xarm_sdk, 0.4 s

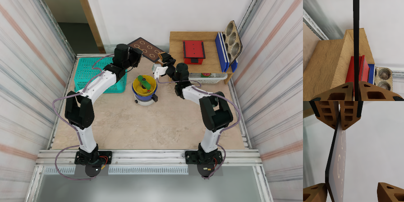R 484 -58 269, 78 62 8, 15 -30 94, 46. L 522 40 274, 81 -50 -32, 18 -30 94, 3. Camera -168 -28 960, 48 1 -88, 0 -100 -1
right.set_servo_cartesian([483.8, -58.5, 268.8, 85.3, -19.2, 130.2])
right.set_gripper_position(419)
left.set_servo_cartesian([522.3, 39.6, 273.7, 108.6, -8.6, 55.6])
left.set_gripper_position(24)

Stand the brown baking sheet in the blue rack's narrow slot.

right.set_servo_cartesian([494.4, -45.5, 254.4, 87.5, -20.0, 130.1])
right.set_gripper_position(418)
left.set_servo_cartesian([522.3, 39.6, 273.6, 108.6, -8.5, 55.6])
left.set_gripper_position(0)
